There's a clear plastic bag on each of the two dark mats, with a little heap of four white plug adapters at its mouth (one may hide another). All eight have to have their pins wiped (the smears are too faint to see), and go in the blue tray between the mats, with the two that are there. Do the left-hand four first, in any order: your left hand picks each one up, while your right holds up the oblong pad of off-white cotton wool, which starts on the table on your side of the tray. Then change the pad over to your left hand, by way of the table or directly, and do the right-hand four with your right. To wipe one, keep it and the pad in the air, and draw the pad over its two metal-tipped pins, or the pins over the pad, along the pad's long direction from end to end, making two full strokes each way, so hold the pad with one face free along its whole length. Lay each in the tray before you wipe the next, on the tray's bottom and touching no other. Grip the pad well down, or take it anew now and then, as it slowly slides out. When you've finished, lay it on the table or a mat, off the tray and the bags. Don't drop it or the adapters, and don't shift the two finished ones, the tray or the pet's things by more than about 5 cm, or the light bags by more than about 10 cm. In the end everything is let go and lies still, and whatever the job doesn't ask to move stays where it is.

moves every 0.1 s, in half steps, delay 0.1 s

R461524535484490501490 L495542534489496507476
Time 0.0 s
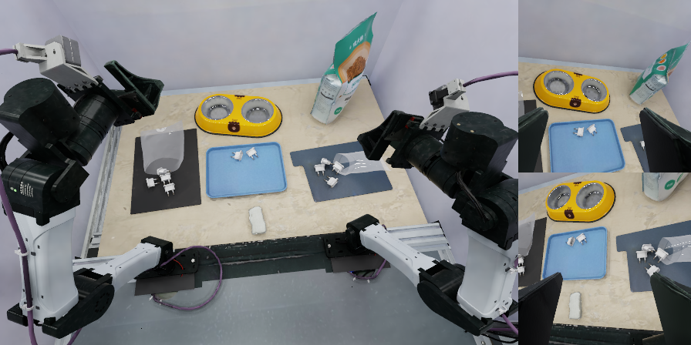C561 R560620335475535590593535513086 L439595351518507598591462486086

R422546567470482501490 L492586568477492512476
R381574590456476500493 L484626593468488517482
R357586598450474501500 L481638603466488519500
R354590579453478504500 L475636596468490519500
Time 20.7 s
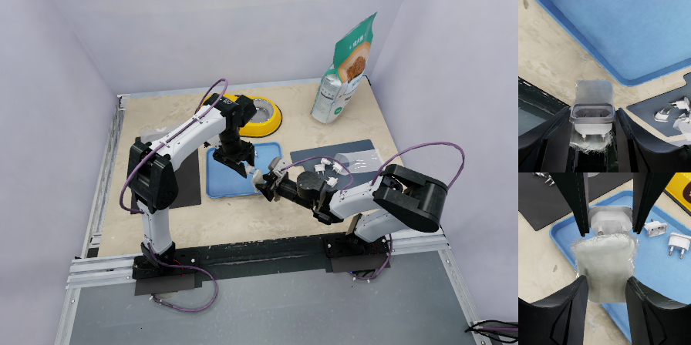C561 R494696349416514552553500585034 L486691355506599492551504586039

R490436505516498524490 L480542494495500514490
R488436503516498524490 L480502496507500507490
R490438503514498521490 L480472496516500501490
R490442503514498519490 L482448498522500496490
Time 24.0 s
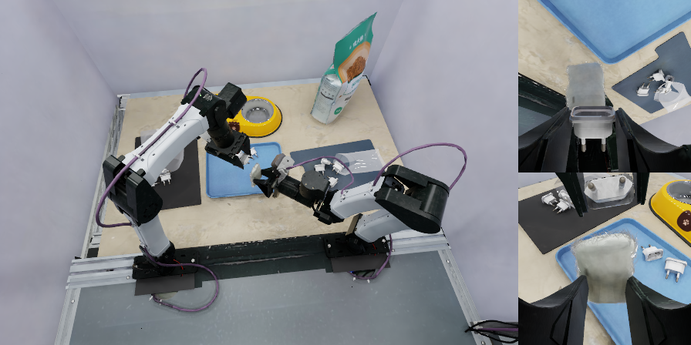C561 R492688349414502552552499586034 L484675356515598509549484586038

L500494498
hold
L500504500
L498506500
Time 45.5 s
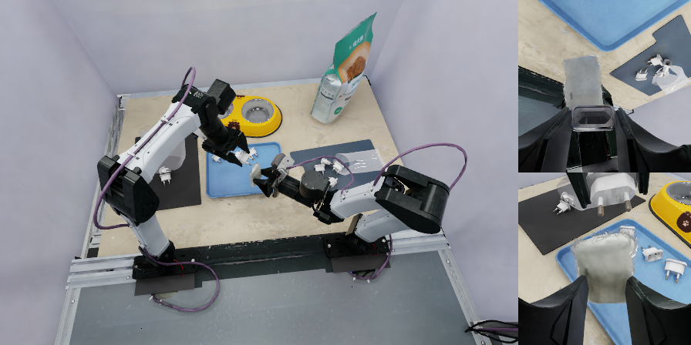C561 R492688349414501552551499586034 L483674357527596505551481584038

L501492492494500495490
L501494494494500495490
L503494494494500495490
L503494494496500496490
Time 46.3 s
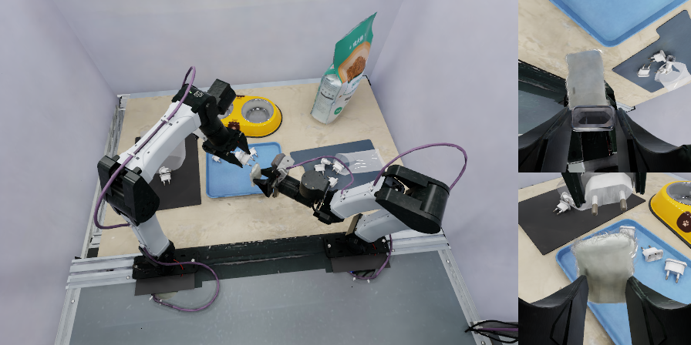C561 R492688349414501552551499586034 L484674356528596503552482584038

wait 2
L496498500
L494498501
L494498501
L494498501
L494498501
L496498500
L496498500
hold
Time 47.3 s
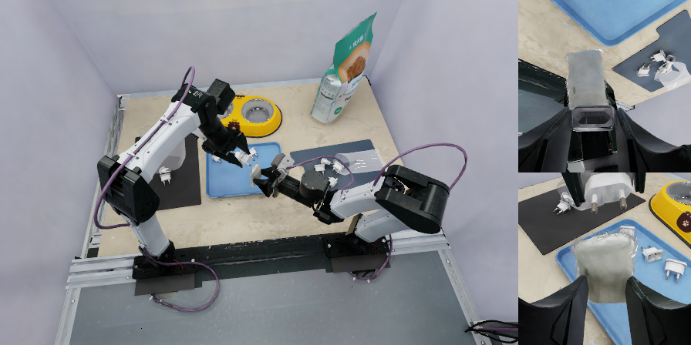C561 R492688349414501552551499586034 L484674356529596503551482584038

hold
L496514500496502502490
L496530500491502505490
L496560498481502510490
L496588496472502516490
L496600496468502517490
L497610494466500519490
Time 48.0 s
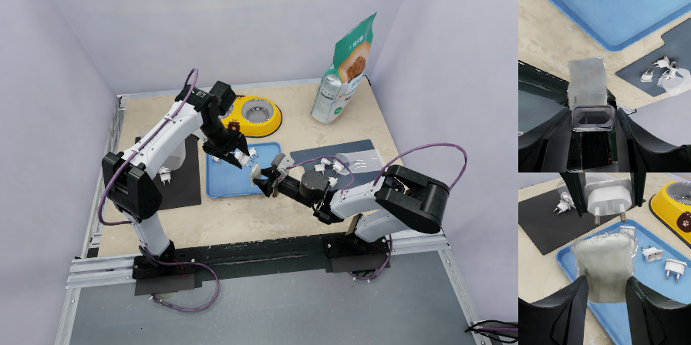C561 R492688349414501552551499586034 L483679356525597497551489585038

L495606491466500519490
L497596490470502517490
L497586490472502516490
L495574488477502512490
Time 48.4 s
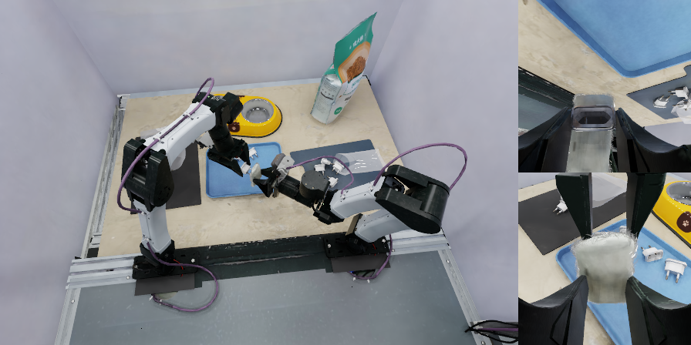C561 R492688349414501552551499586034 L483692357518597484551505586038

L497540490487500507490
L497512490496502502490
L499470492509502495490
L501440494517502489490
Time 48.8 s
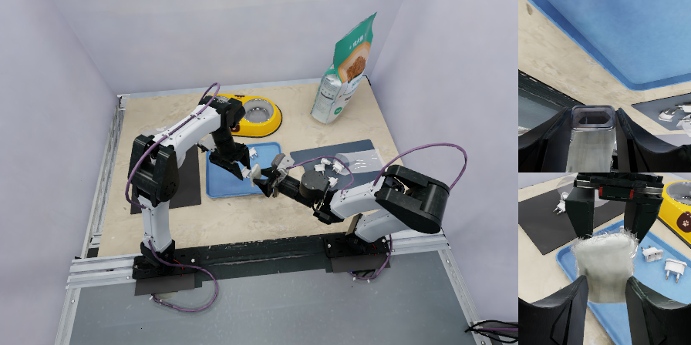C561 R492688349414501552551499586034 L483697356515597479551510585038

L501412494526502484490
L503396494532502483490
L503414494526502484490
L504438496519502490490
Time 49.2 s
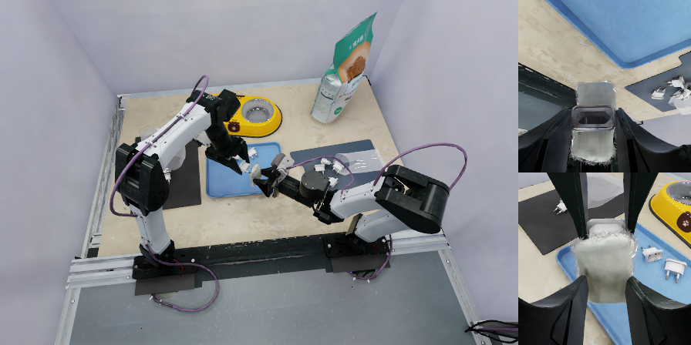C561 R492688349414501552551499586034 L482684356522597491551496586038

L504480500506502497490
L506510501498502502490
L502546500485500507490
L502576498477502512490
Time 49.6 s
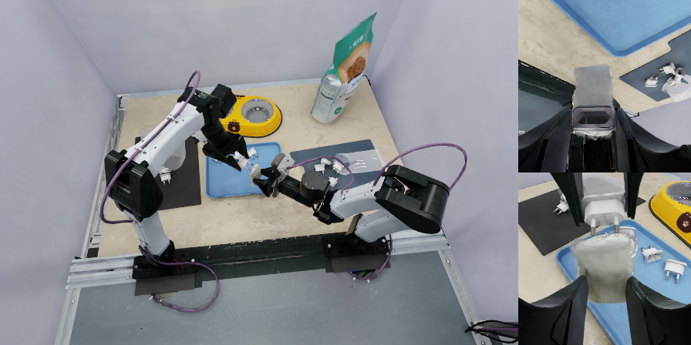C561 R492687349414501552551499586034 L482680356525597496551490585038

L502574498477502512490
L500590496472502516490
L499592492472500516490
L497576492477500514490
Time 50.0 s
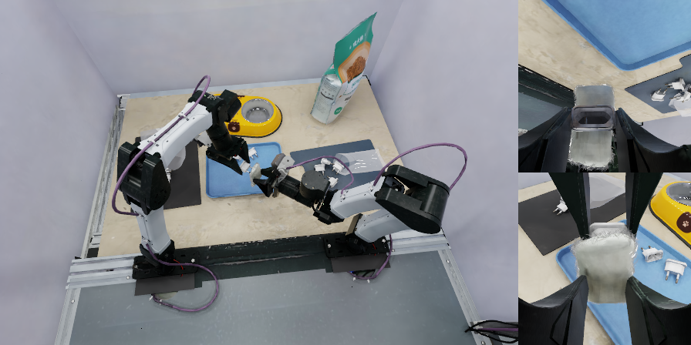C561 R492688349414501552551499586034 L483687356521597489552499586038

L497570490479500512490
L497558492481500510490
L499528492491500505490
L499506492498502502490
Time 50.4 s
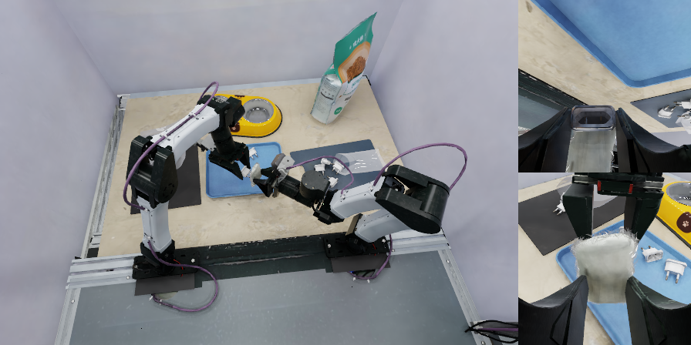C561 R492688349414501552551499586034 L483696356515597480551510585038

L499460494511502493490
L501422494523502486490
L503386494534502481490
L503370494540502478490
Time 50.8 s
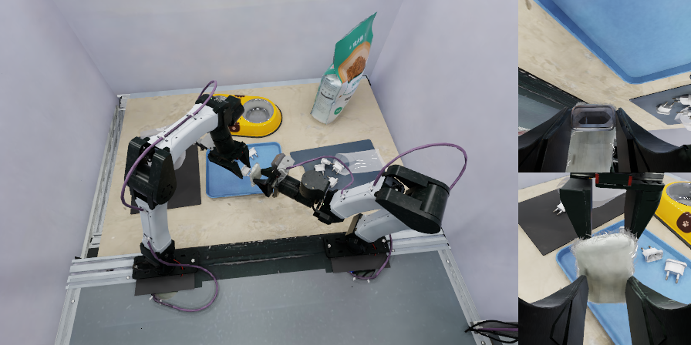C561 R492688349414501552551499586034 L483694356517597482552507585038

L504394496532502481490
L506422501523502486490
L506458503513502493490
L506484501504502496490
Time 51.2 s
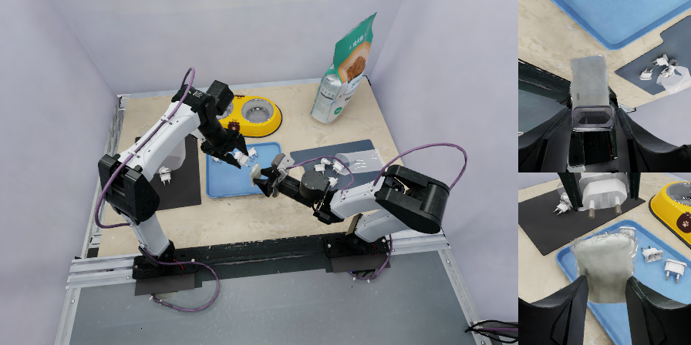C561 R492687349414501552551499586034 L482675356528596501551484585038

L504494498
L504494498
L506496499
L504496498
L504496498
L502496500
L502496500
L502496502
L502496502
L502496502
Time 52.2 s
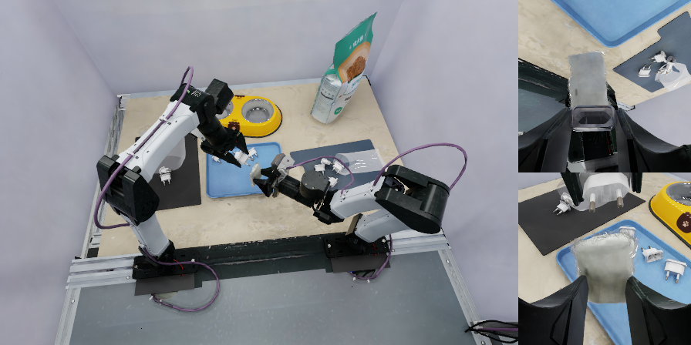C561 R492687349414501552551499586034 L483674356529596502551483584038

hold
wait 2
L461524531503508506490
L422548559507516513490
L411598578512530521490
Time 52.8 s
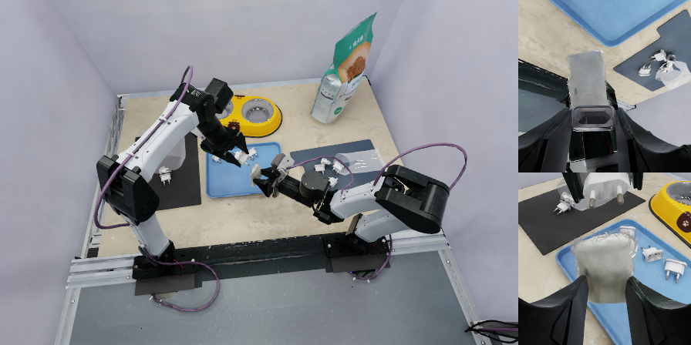C561 R492688349414501551551499586034 L481673357529596503553482583038

L416646587513540531490
L437682581511550537490
L447696578511556539490
L452682568505546535490
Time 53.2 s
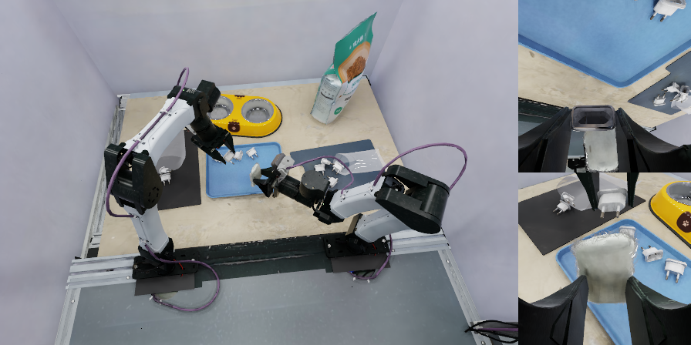C561 R492688349414501551551499586034 L470690368519598502567485573038

L455668556499536530490
L465632535494522524490
L474606518492512517490
L481576508493506513490
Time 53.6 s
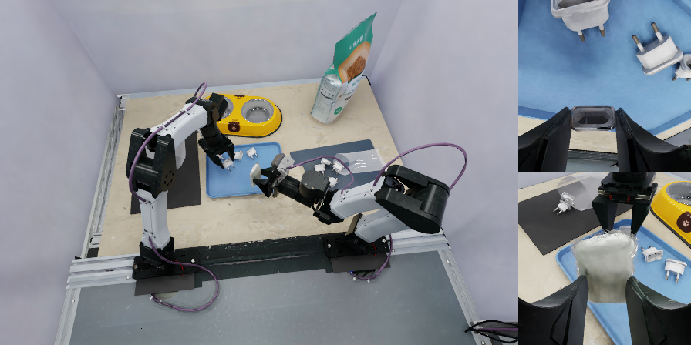C561 R492688349414501551551499586034 L466711375509600499580494560038

L483558507493502511490
L484552503493502509490
L486548503493500509490
L486538505495500508490
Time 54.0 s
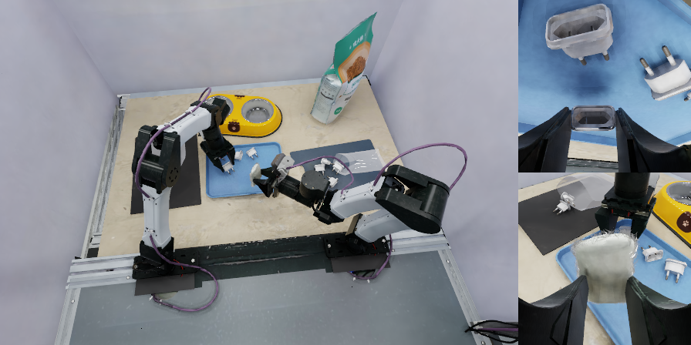C561 R492688349414501551551499586034 L465717375506600496581497558038

L488530505497498508490
L488528505497498508490
L488526505499498508490
L488526505499498508490
L488526505497498508490
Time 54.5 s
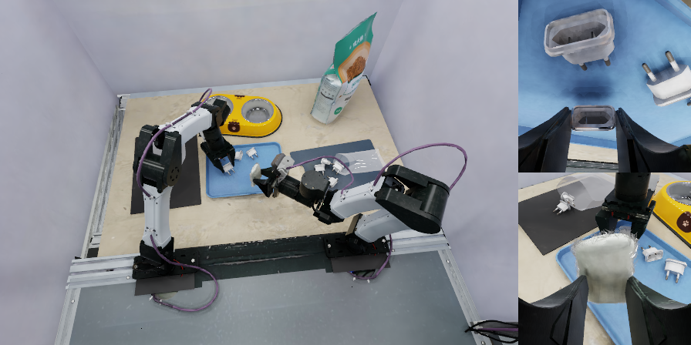C561 R492688349414501551551499586034 L465718375506600495581498558038

L488524503497498506490
L490518501
L494506501
hold
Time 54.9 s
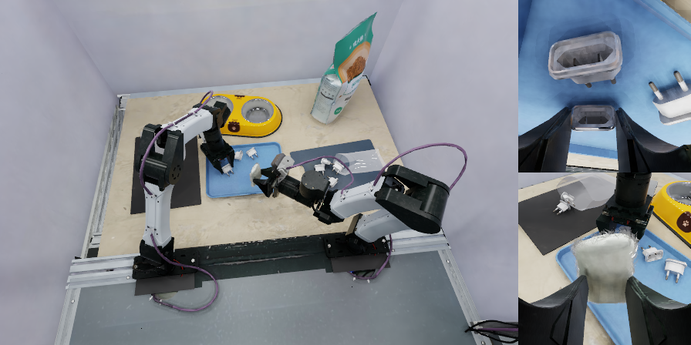C561 R492688349414501551551499586034 L464721376503600494581501559038

hold
L500498496
L500498496
L500498496
L500500496
L500498496
L500500496
L500500496
L500498496
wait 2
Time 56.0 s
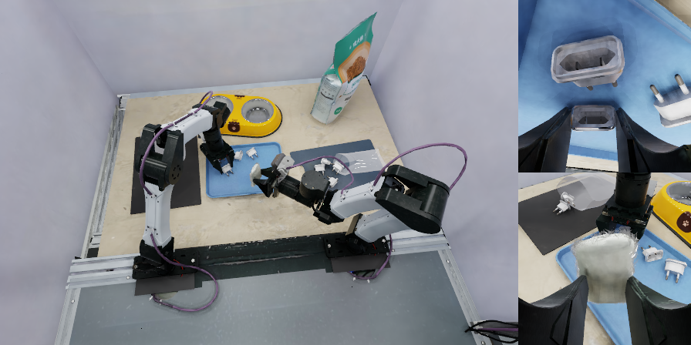C561 R492688349414501551551499586034 L463722376503600494581501559038

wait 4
L502498500500500500518
L502498500500500500518
L502498500500500500517
hold
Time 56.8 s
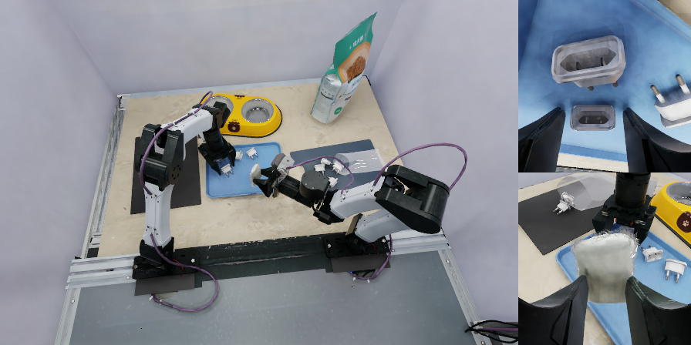C561 R492688349414501551551499586034 L463722376503600494581501559054

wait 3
L500470502506500499500
L500444502514500495500
L500424502519500494500
L500414502523500492500
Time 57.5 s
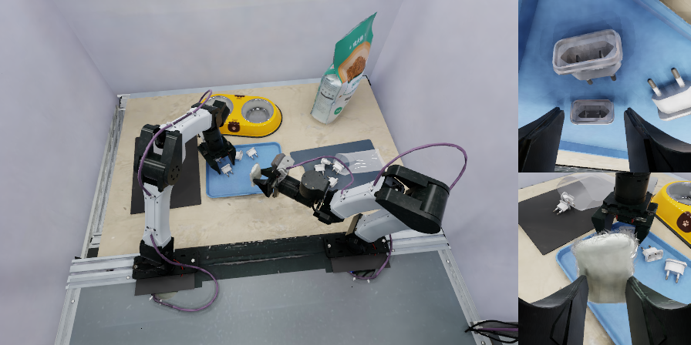C561 R492688349414501551551499586034 L464718376504600497581499559055

L457432484526508506509
L413456460524516522509
L370482454539522532506
L344488472559524535500
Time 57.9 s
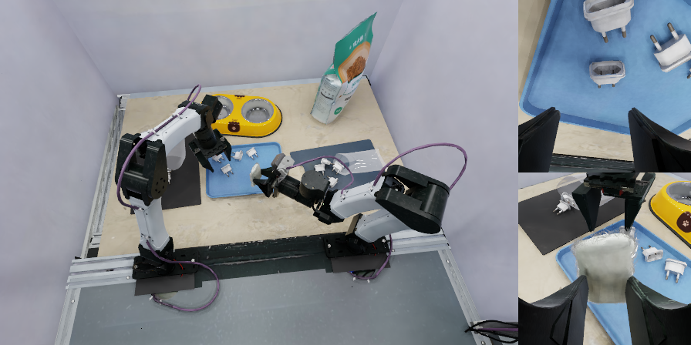C561 R492688349414501551551499586034 L458707370503600507583494556064

L333492501575528537500
L333488529585530538500
L336486562589534542500
L335486575588534546500
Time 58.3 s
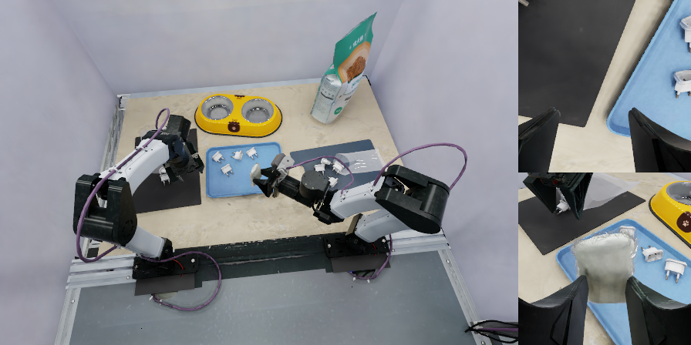C561 R492688349414501551551499586034 L433707361491593535589491546064

L356498581572532545500
L378508579561530542500
L431500574543526530500
L468492561530522521500
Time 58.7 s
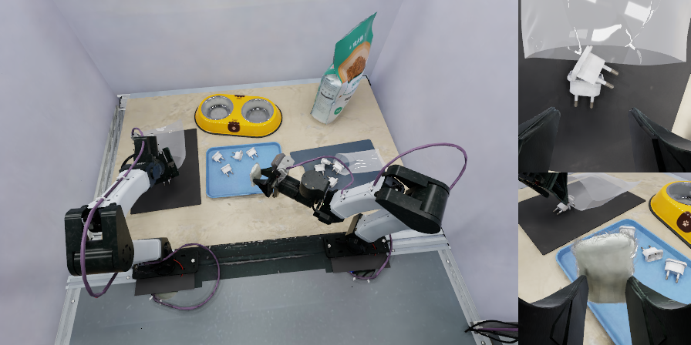C561 R492688349414501551551499586034 L410711364480578559593496536064

L493482554523516512500
L498486542517512508500
L499492530512508505500
L500498524508506503500
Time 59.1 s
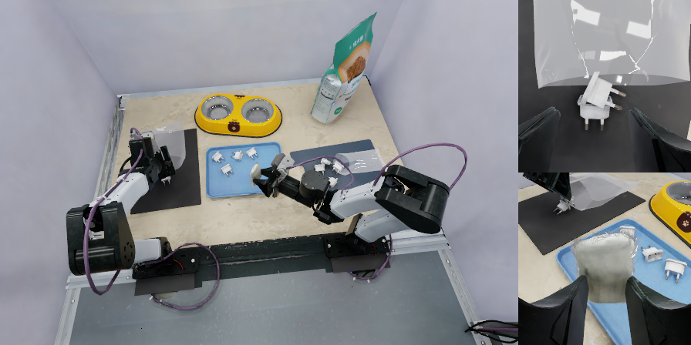C561 R492688349414501551551499586034 L407710368480572567595498531064

L500500520506504503500
L501498514506502501500
L499494510
L499494506
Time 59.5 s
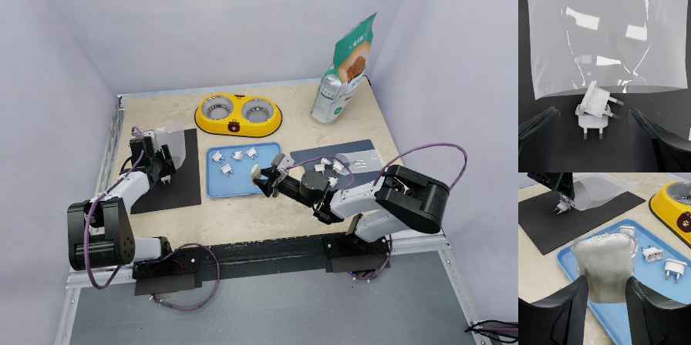C561 R492688349414501551551499586034 L407710371480570569596499528064

hold
hold
L500502496
L500502496
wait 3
L501512490496500500500
L502526482492500499500
L502540478486500499500
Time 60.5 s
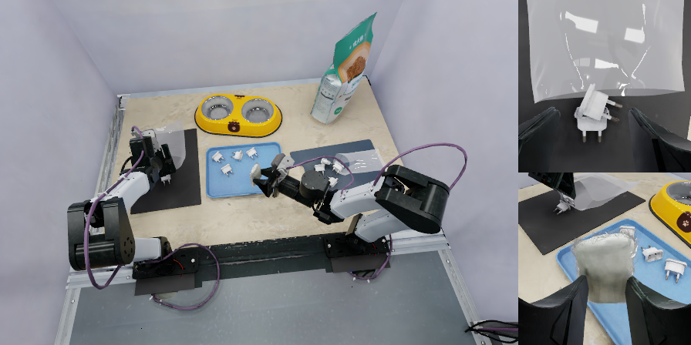C561 R492688349414501551551499586034 L408710371481569569596499528064

L504546482482500498500
L503548488482500498500
L501548488482500498500
L501534492486500499500
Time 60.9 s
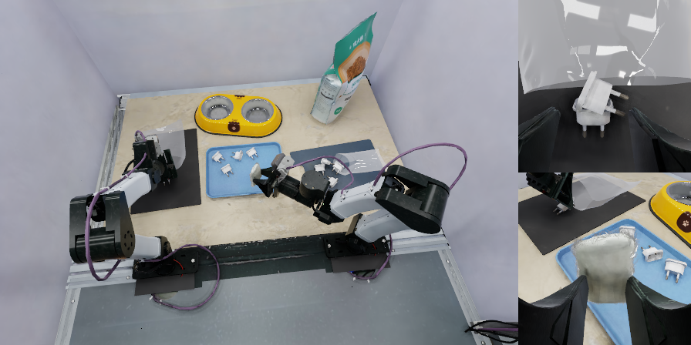C561 R492688349414501551551499586034 L408717368481575564596500528064

L503522494490500499500
L500512498
L500506500
L500504500
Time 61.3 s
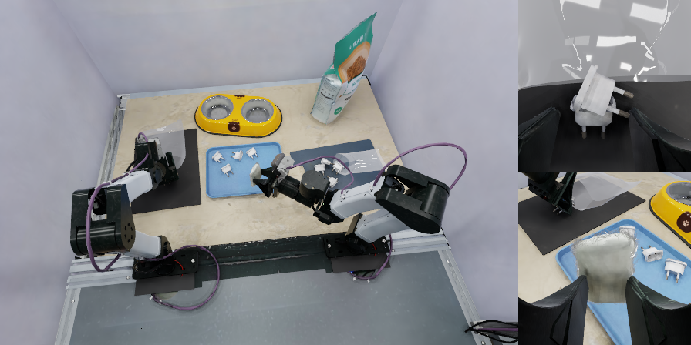C561 R492688349414501551551499586034 L408720367482578560596501528064

hold
hold
hold
hold
hold
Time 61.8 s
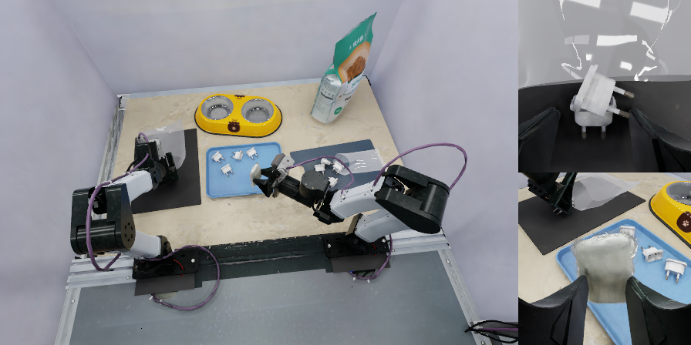C561 R492688349414501551551499586034 L408720367482578560596501528064

L502500502498500500460
L502500502500500500460
L498500500498500502460
L498500498500500502463
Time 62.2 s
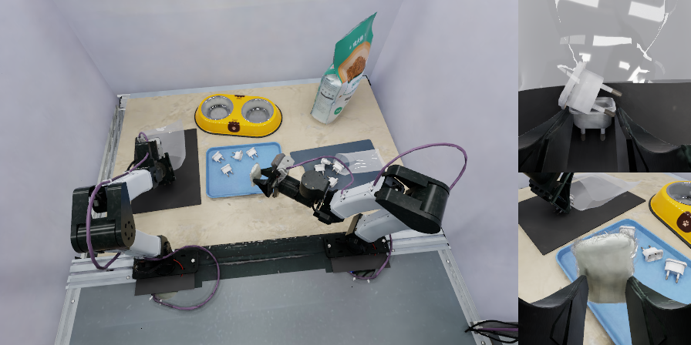C561 R492688349414501551551499586034 L409720367483578560596500528037

L498500498500500502464
L498500498500500502464
L498472502510500503490
L497444506520500504490
L497422508528500504490
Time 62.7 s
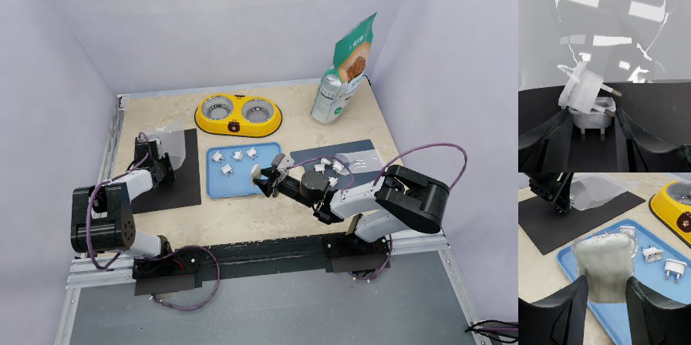C561 R492688349414501551551499586034 L408720367483578560596500528037

L497410512536500505490
L526418482504498498490
L553432451469496489490
L590436420463494487490
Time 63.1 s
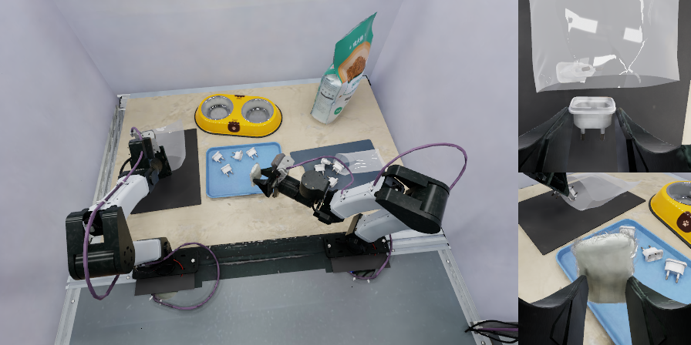C561 R492688349414501551551499586034 L408708369481569570596498528037

L610434397473490488490
L623448379477482484490
L625448385476472478465
L623438425473454465465
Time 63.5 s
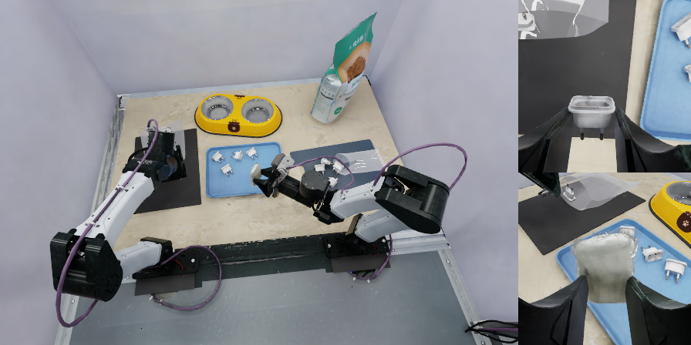C561 R492688349414501551551499586034 L430695357490579560597496523036

L627436449466440457465
L631444476455424446490
L635448494447416439490
L640450511438406434490
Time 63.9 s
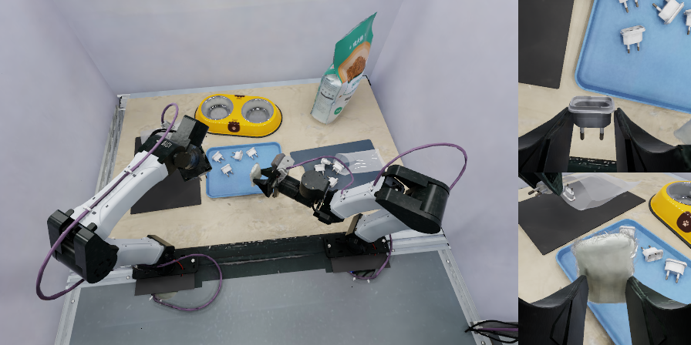C561 R492688349414501551551499586034 L453684353496588547588481543036

L645448519430404431490
L641460501435426446490
L633476474443450461490
L591488452458474476490
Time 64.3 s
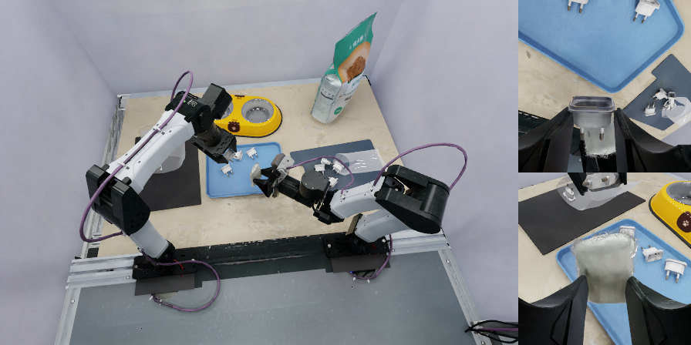C561 R492688349414501551551499586034 L475677361509597524558475577036

L555492451471488487490
L517492467483490492490
L506492482488492495490
L501494490492494495490
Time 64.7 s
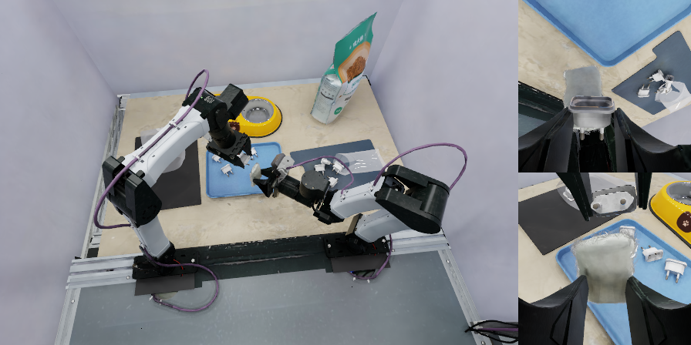C561 R492688349414501551551499586034 L485676357514598513552481583036

L501494492494496497490
L501494492494496497490
L501494492494496497490
L501496494496496498490
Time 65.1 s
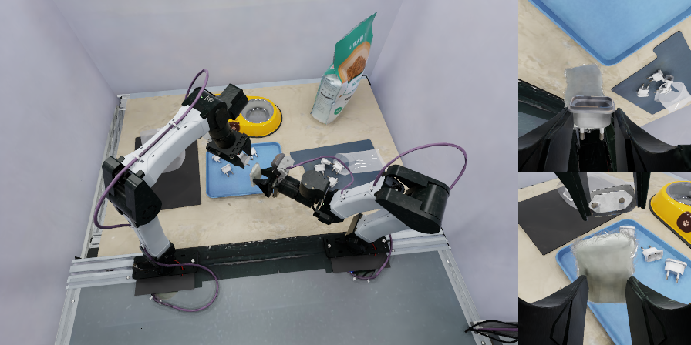C561 R492688349414501551551499586034 L485676356515598512551482584036

L498498496
hold
hold
hold
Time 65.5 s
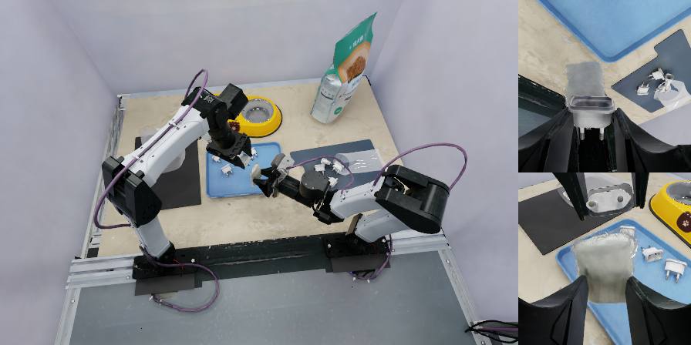C561 R492688349414501551551499586034 L485675355515598511550483585036

hold
L502504500
L506508501
L506506501
L504506500
L504506500
L504508500
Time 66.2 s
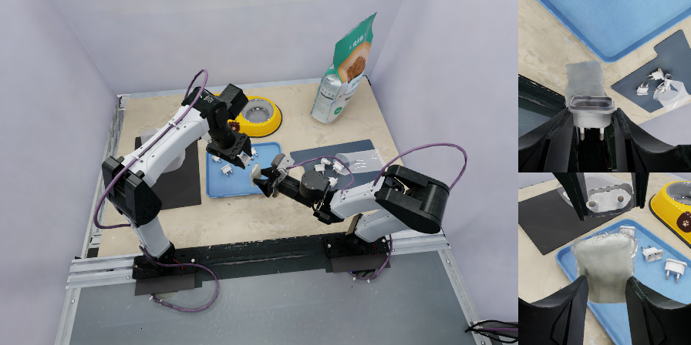C561 R492688349414501551551499586034 L485675355515598511549483585036

L504508500
L502508500
L502508498
L502506498
L502504500
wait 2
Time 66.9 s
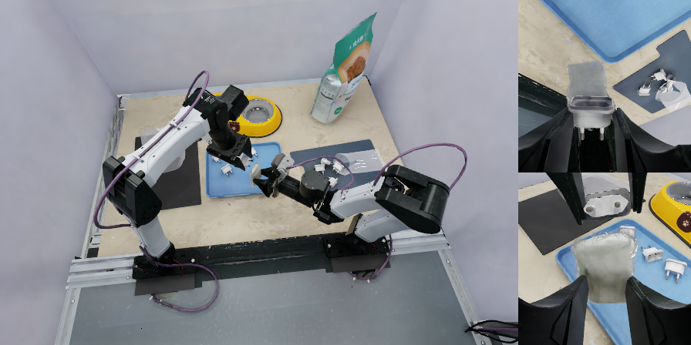C561 R492688349414501551551499586034 L485676355515598510550484585036

hold
hold
hold
hold
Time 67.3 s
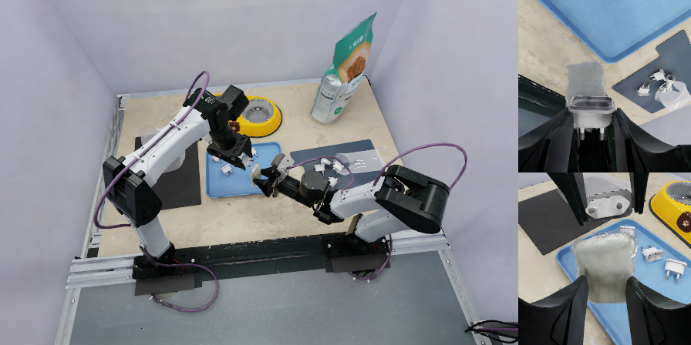C561 R492688349414501551551499586034 L485676355515598510550483585036

L500516500494500503490
L498532498489500507490
L496560498481500512490
L494584495474500518490
L492584495476500518490
L492588495474498518490
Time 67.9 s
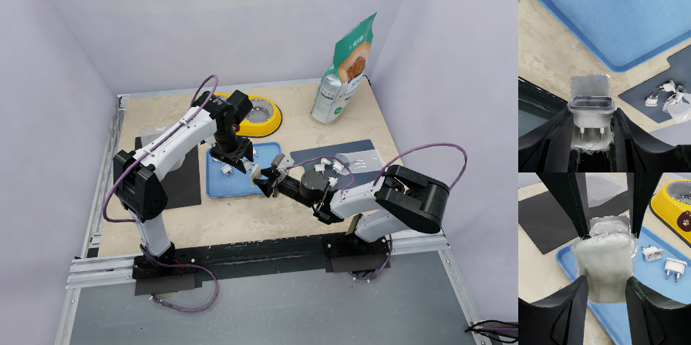C561 R492688349414502551551499586034 L486684355510599503550493586036

R500496500 L490588497474498518490
R500494500 L492580497476498518490
R500494500 L492572497480500516490
R500494500 L492558495483500513490
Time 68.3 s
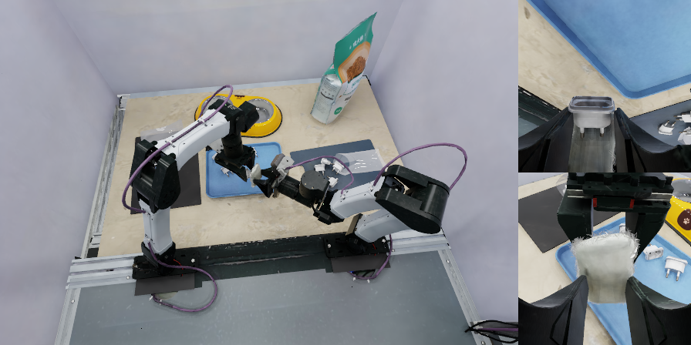C561 R492688349414503551551499586034 L485697355501600491550507586036

R500494500 L492520497493500505490
R500494500 L492492497500498500490
R500496500 L494452499511500493490
R500496500 L496418500519500486490
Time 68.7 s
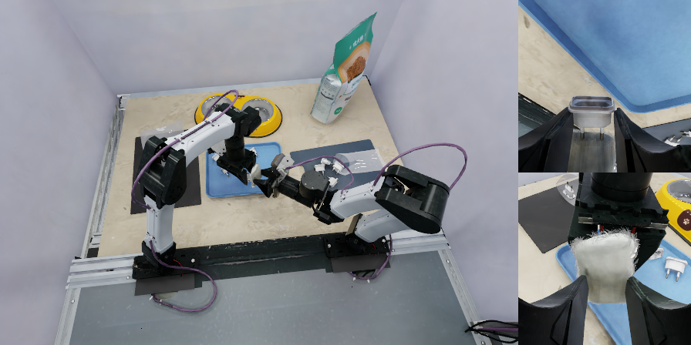C561 R492688349414502551551499586034 L485702355499599487550512586036

L496388502528500480490
R502504500 L498370500532500477490
R502512500 L498388500526500478490
R502512500 L500412498520500482490
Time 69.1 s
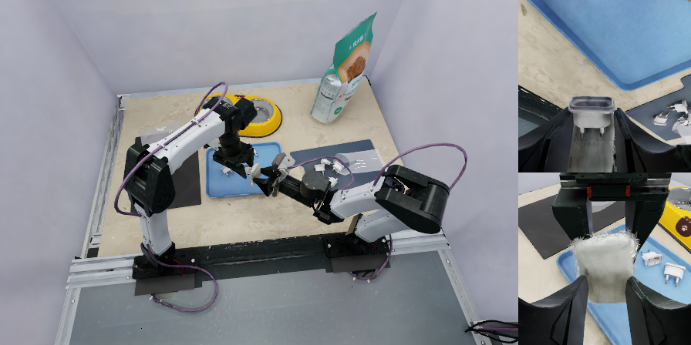C561 R492686349414499551552499586034 L485690355506600500551497586036

R502512498 L500458500507500493490
R502512498 L500488500498500498490
R502510500 L500524500490500505490
R502506500 L498554498481500512490
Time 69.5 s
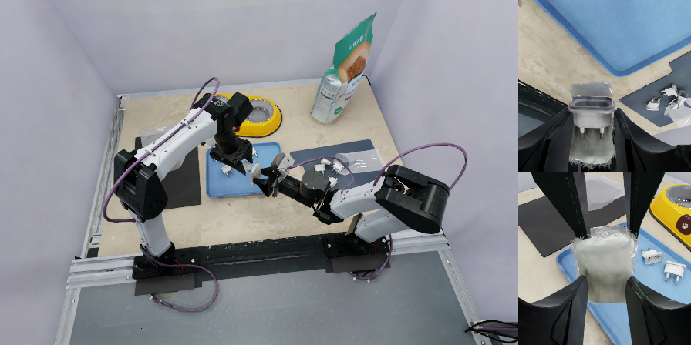C561 R492687349414501551551499586034 L485685355510599504550492586036

L496556498481500512490
L494570497478498516490
R500492500 L492572495476498516490
R500492500 L491558493481498512490
